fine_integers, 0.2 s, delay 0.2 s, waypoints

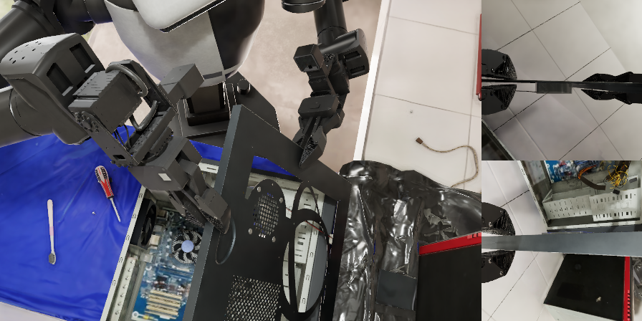R 471 -13 564, 56 38 -74, 31 73 61, 18. L 354 162 422, 80 -54 25, -31 -74 -60, 5. Camera 579 4 1202, -31 5 -95, 18 98 0
47067,-1269,56392,6695,24689,7581,1793,35450,16178,42200,-15294,11114,-24339,491

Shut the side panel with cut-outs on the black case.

45872,-3402,56383,6477,24955,7445,0,34708,14210,42007,-15380,11041,-24306,0
